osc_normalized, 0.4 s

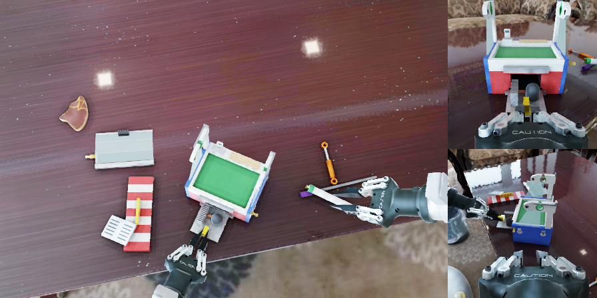R 401 -231 178, 33 69 -65, 90 -44 0, 23. L 418 37 27, 75 -51 -43, -56 -83 0, 9. Camera 183 38 1148, 35 -7 -93, -19 -98 0

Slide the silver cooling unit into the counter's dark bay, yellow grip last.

[0.000, 0.000, 0.000, 0.000, 0.000, 0.000, 0.54, 0.047, -0.037, -0.002, 0.000, 0.000, 0.000, 0.88]
